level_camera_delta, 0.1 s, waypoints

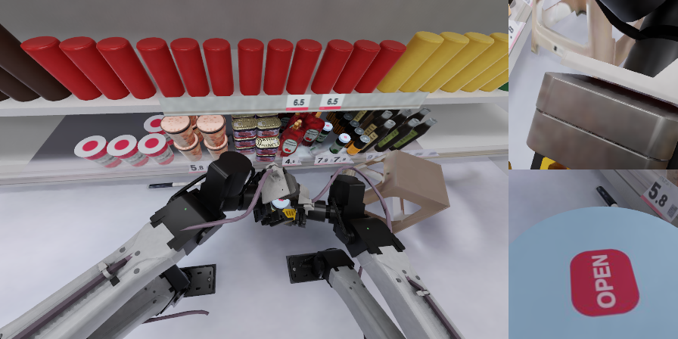R 84 425 118, -91 34 24, 25 1 97, 44. L 98 354 119, 91 39 16, 18 -2 -98, 72. Camera 572, 3 87 48, 100 -4 0

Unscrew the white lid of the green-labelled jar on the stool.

R502496506500504499489 L494516508499489507501
